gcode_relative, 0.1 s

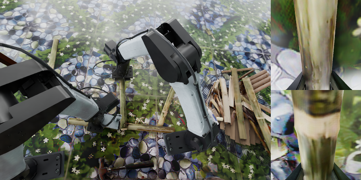R 355 -61 33, 1 1 -100, -7 -100 -1, 29. L 139 74 15, -5 2 -100, -97 25 5, 31. Camera 27 -10 689, 36 -16 -92, -16 -98 11

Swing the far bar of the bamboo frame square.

T1 G91 G1 X0.1 Y-2.6 Z0.4 A0.1 B-0.1 C-0.5 S0.0
T2 G91 G1 X0.0 Y0.0 Z0.0 A0.0 B-0.2 C0.3 S0.0
